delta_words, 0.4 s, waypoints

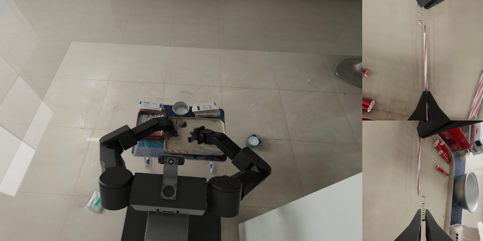R 85 1194 641, -61 61 51, -14 -71 69, 5. L -22 1194 625, 34 94 6, 18 0 -98, 1. Camera 1248, 1 85 52, 100 -1 0

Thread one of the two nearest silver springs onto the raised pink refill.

R right 2 down 2 near 2 tipaway 0 close 5 L right 0 tipaway 0 close 1
